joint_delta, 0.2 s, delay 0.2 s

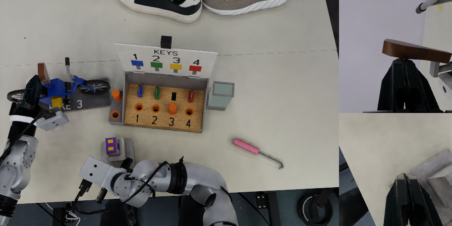R joints -56 -7 52 -13 98 69 -60, 196 123 45, 28 57 -77, 90 -43 1, 0. L joints -22 74 -24 -6 16 10 6, 398 248 188, 99 -15 -1, -1 -1 -100, 0. Camera 133 -46 835, 27 -1 -96, -3 -100 0

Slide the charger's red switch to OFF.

R515515481504493525494500 L593554553417471530536500
